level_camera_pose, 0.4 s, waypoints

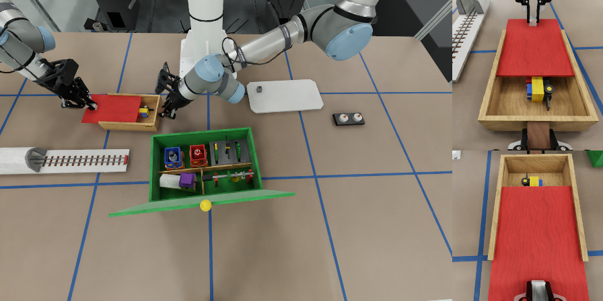R -485 645 474, 34 94 0, -1 0 -100, 18. L -219 670 471, -64 76 1, 2 0 100, 27. Camera 707, 4 91 42, 100 -5 0
R379661369534594500499500400018 L445668368436576501502500600027

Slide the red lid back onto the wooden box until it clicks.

R386661369534594500499500400000 L445668368436577501502500600000
